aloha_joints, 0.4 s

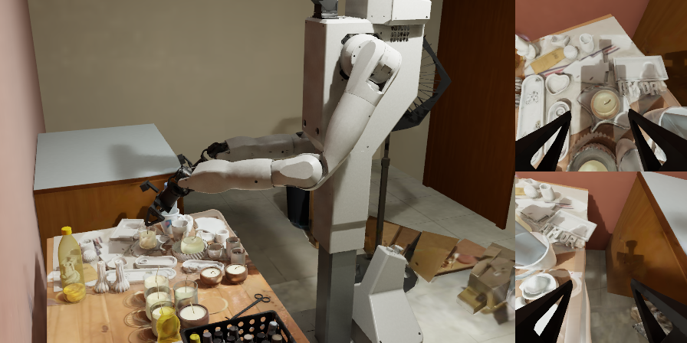R joints 7 -9 -1 97 0 -41 1, 584 -303 131, 75 -9 -65, 1 -99 15, 89. L joints 32 8 -42 -61 34 42 -11, 739 -31 127, 60 -25 -76, -39 -92 -1, 87. Torso joints -100. Base. Camera 914 1785 958, -29 -89 -34, -95 30 0
[0.553, 0.136, -0.733, -1.072, 0.590, 0.732, -0.193, 0.97, 0.114, -0.159, -0.017, 1.684, 0.004, -0.719, 0.015, 0.99, -0.100, 0.000, 0.000, 0.000]

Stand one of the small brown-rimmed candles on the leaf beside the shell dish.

[0.494, 0.257, -0.717, -1.235, 0.637, 0.768, -0.189, 0.98, 0.114, -0.159, -0.017, 1.684, 0.004, -0.719, 0.015, 0.99, -0.100, 0.000, 0.000, 0.000]
